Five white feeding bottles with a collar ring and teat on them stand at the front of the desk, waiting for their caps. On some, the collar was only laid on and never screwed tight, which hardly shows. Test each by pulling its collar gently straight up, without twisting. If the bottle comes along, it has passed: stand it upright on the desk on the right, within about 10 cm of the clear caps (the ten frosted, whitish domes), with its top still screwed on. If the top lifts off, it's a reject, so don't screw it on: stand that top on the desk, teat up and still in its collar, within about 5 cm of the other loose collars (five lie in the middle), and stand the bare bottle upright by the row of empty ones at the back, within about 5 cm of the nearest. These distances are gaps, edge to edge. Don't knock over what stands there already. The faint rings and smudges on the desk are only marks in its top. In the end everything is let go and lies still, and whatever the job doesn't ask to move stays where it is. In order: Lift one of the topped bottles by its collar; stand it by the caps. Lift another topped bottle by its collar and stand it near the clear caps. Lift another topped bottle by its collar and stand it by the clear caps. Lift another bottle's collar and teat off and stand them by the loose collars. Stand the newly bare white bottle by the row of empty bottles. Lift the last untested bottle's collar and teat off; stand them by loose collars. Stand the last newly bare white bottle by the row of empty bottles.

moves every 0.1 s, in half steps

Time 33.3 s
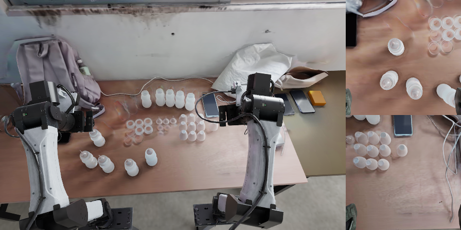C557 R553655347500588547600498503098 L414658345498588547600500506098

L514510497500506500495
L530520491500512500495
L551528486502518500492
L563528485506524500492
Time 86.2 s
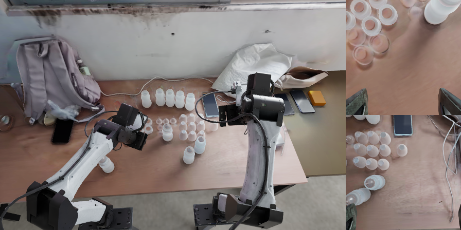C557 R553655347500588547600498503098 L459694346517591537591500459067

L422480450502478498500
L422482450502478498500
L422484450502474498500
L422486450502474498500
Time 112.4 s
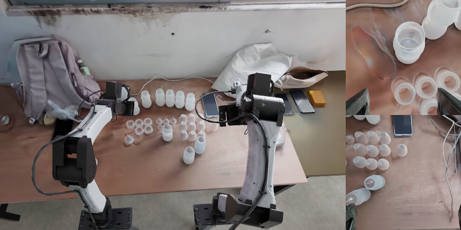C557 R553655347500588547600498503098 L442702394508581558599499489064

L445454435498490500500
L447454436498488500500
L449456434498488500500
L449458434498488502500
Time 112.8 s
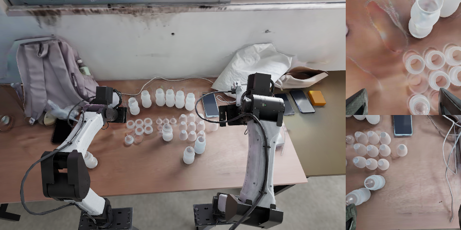C557 R553655347500588547600498503098 L434699379504585553600499495067

L447460434498486500500
L447462434498486500500
L447466432496486500500
L449466432496484500500
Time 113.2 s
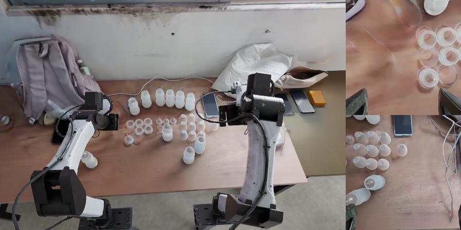C557 R553655347500588547600498503098 L427695367500588547600499502067

L449468432496484500500
L451470432498484500500
L451474432498482500500
L451476430498482500500
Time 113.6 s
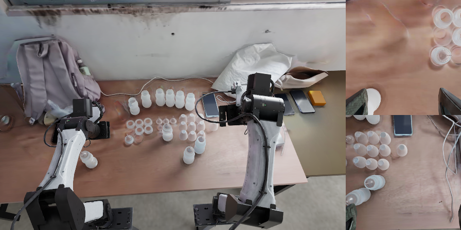C557 R553655347500588547600498503098 L420693354496591542599499512067

L451480430500480500500
L451482430500478500500
L455486430502476500500
L459488438502478502500
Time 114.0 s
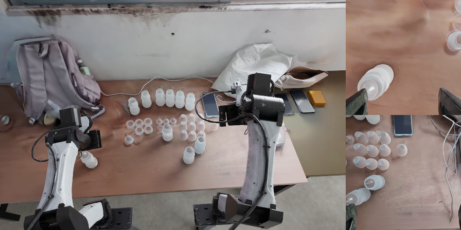C557 R553655347500588547600498503098 L413692342491592539597499524067

L466490452504482502500
L470492461504484502500
L474496465502484500500
L477498467502486500500
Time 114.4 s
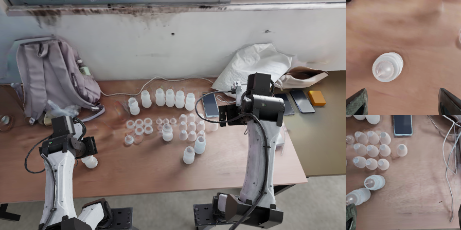C557 R553655347500588547600498503098 L409692336488591539595499531067

L481496473504488502500
L483496477504490502500
L485494479502490502500
L485496481502490500500
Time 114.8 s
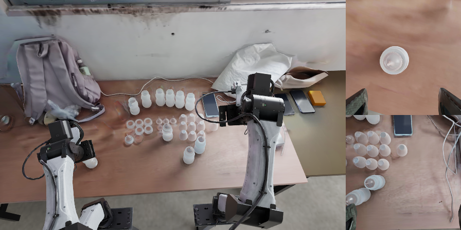C557 R553655347500588547600498503098 L407693332486591538593499536067

L485496481502490500500
L485494481502490500500
L489492485502492502500
L490492492504494502500
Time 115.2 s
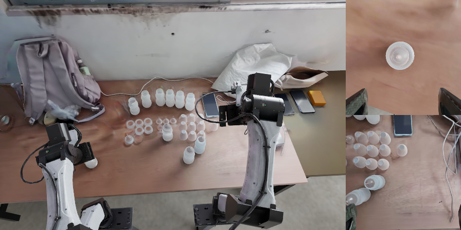C557 R553655347500588547600498503098 L406694330485592537592499539067

L492492496
L492492496
L492490498
L492490498
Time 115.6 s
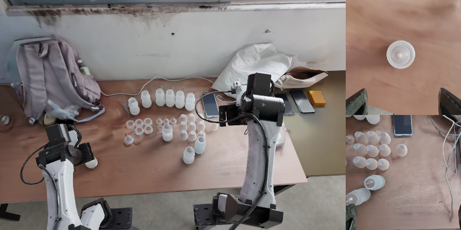C557 R553655347500588547600498503098 L406694329485591538592499540067

L494490500
L496492500
L496494502
L498494502
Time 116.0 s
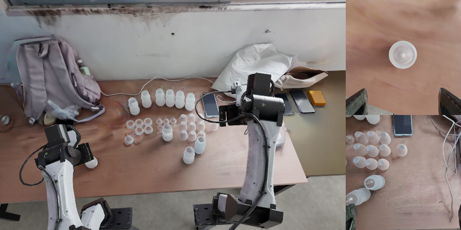C557 R553655347500588547600498503098 L405694329484591538591499541067

L498494502
L500494502
L500494502
L500494502
L500494502
L500494502
L500494502
L500494504
L500496502
hold
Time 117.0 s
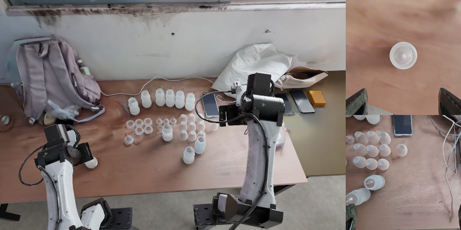C557 R553655347501588547600498503098 L405693329484591539591499541067

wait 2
L495516512
L491530522
L484552535
L484576535492502496500
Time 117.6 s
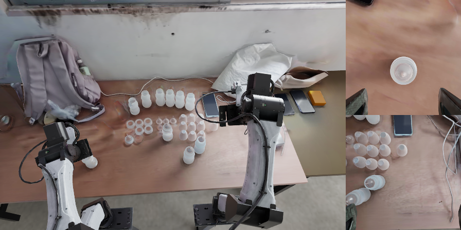C557 R553655347501588547600498503098 L403692334481588544591499541067

L487588525488502493500
L491582518488502495500
L496568502492502496500
L500558492492502498500
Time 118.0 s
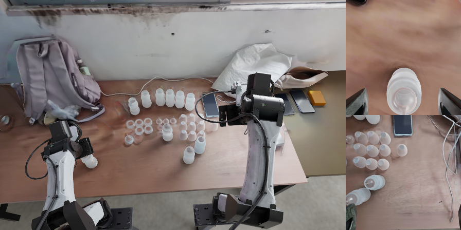C557 R553655347501588547600498503098 L400702340482589541591499541067

L505552486492502498500
L505546488492502498500
L505540488492502496495
L505534488492502496495
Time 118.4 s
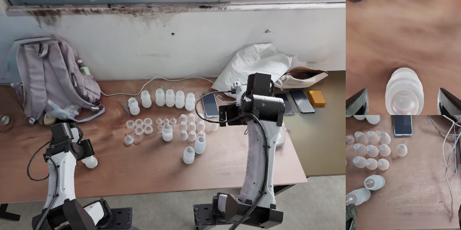C557 R553655347501588547600498503098 L400705340482590541591499542065

L505530488492502498492
L505530488492502498492
L505530488494502498492
L505530488494502498492
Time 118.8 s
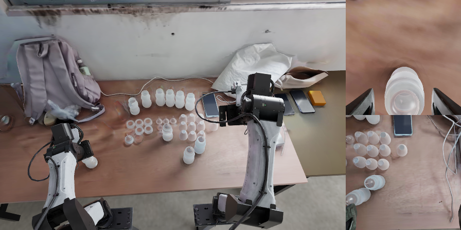C557 R553655347501588547600498503098 L400707339483590540591499542053

L504524490494502498492
L500512494496502498492
L500506498498502500492
L500502498500502500492
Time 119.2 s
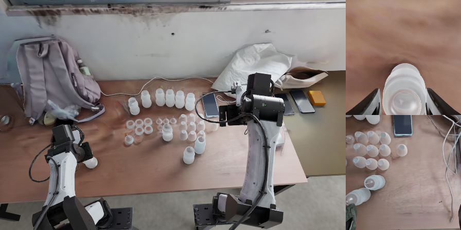C557 R553655347501588547600498503098 L400709338484591538591499541043

L502502500500502500492
L502500500500500500492
L502498500500500500492
L502500500500500500495
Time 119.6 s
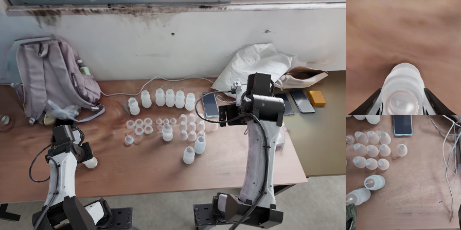C557 R553655347501588547600498503098 L400709338484591538591500541037

L500498500500500500495
L500492504500500500506
L498486506
L498472508
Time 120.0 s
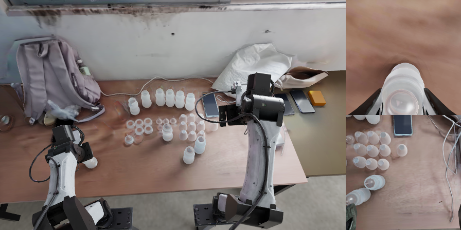C557 R553655347501588547600498503098 L400709338484591537591500541037

L498458510
L495438516
L491422522506500502500
L482418541508500502500
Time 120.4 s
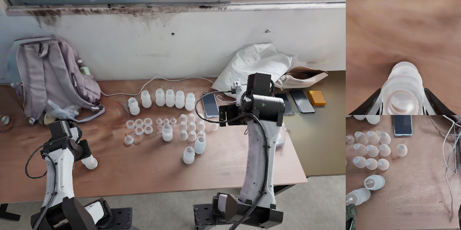C557 R553655347501588547600498503098 L400702338485592536591500541037

L475422561508500502500
L480444549
L491466528
L498476510
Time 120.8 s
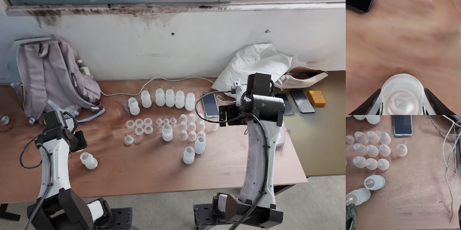C557 R553655347501588547600498503098 L398697344484592537591500541037

L498478510
L498478510
L498478510
L498482508
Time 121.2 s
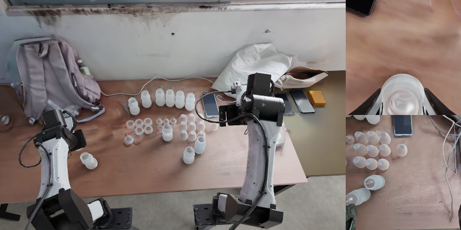C557 R553655347501588547600498503098 L397695345484591538591500541037

L500490504
L500496502
hold
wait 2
L509502514500504500500
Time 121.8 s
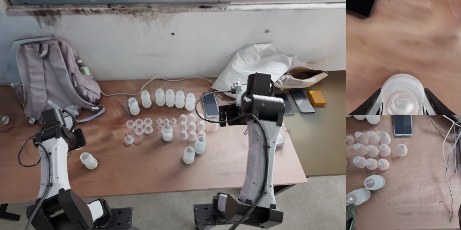C557 R553655347501588547600498503098 L397694345484591538591499541037

L519506529500510500500
L532516546500516500500
L541524558502522500500
L545530564502522500500
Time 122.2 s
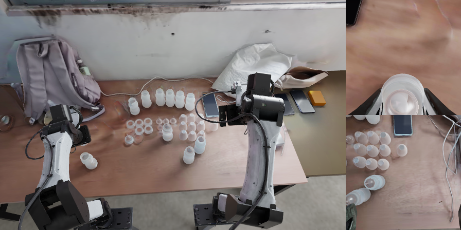C557 R553655347501588547600498503098 L401697351487591538594499534037

L545534562502522500500
L547538562502520500500
L545538560502520500500
L545540558502518500500
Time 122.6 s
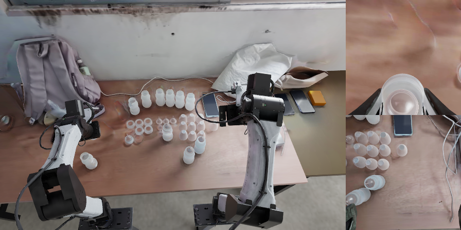C557 R553655347501588547600498503098 L409705362492591540598499522037

L545542558502516500500
L545542560502516500500
L545544558502516500500
L543546556502514500500
